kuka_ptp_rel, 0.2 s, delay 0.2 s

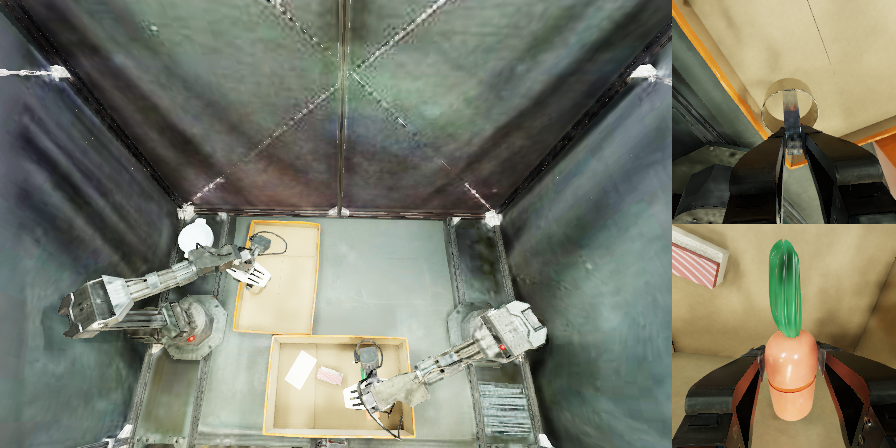R joints 26 14 6 1 68 107, -189 -93 102, -1 2 -100, 17 -99 -3, 39. L joints 33 -20 40 -1 70 -32, 123 274 128, -1 1 -100, -42 -91 0, 7. Camera -167 4 1136, 45 1 -90, 2 -100 1

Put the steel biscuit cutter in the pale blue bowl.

R: PTP_REL {A1 0.13, A2 -0.09, A3 0.01, A4 -0.36, A5 0.25, A6 0.28}
R: GRIP(28.2)
L: PTP_REL {A1 -0.06, A2 -0.20, A3 0.16, A4 0.00, A5 0.04, A6 -0.06}
L: GRIP(0.0)
